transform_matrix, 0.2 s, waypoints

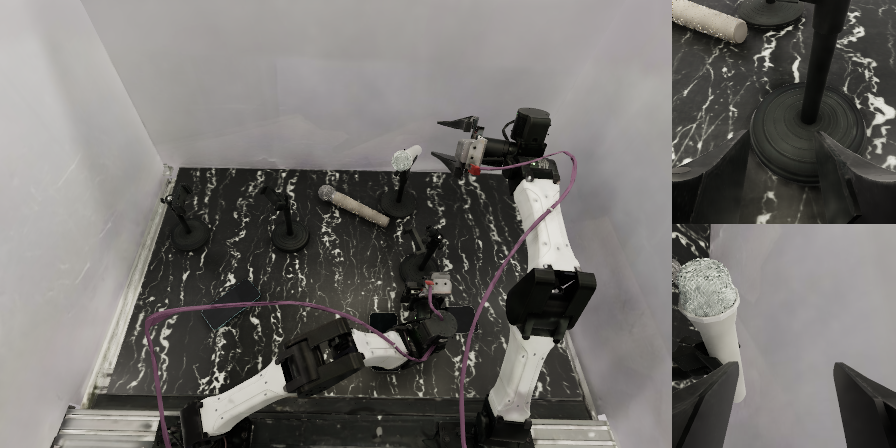R 566 -203 351, 38 91 -14, 52 -8 85, 68. L 356 -187 66, 100 0 -3, -1 -100 -2, 45. Camera -82 36 943, 57 -1 -82, 1 -100 2
right matrix: -0.767 0.516 0.381 0.566 0.399 -0.081 0.913 -0.203 0.502 0.853 -0.144 0.351; gripper: 0.068
left matrix: 0.032 -0.005 0.999 0.356 -0.020 -1.000 -0.005 -0.187 0.999 -0.020 -0.032 0.066; gripper: 0.045

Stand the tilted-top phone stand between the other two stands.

right matrix: -0.756 0.553 0.350 0.567 0.373 -0.076 0.925 -0.203 0.538 0.830 -0.149 0.335
left matrix: 0.048 -0.013 0.999 0.350 -0.068 -0.998 -0.009 -0.197 0.996 -0.068 -0.049 0.057; gripper: 0.046
